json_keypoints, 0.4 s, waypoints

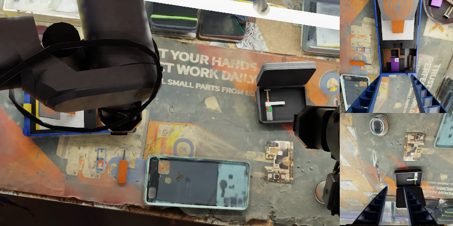R 368 -215 88, 26 3 -97, -11 99 0, 33. L 355 80 64, -3 10 -99, 98 20 0, 57. Camera 206 -12 789, 19 3 -98, 14 -99 0
{"right": {"points": [337.0, -218.2, 203.8, 371.0, -241.0, 87.9, 365.4, -188.1, 88.0]}, "left": {"points": [358.6, 67.4, 183.1, 393.2, 87.2, 63.5, 317.8, 71.9, 63.9]}}

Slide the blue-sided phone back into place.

{"right": {"points": [336.9, -218.2, 203.8, 371.1, -241.5, 87.9, 365.3, -187.6, 88.1]}, "left": {"points": [348.4, 134.5, 182.8, 408.2, 141.8, 62.8, 289.7, 119.0, 63.0]}}
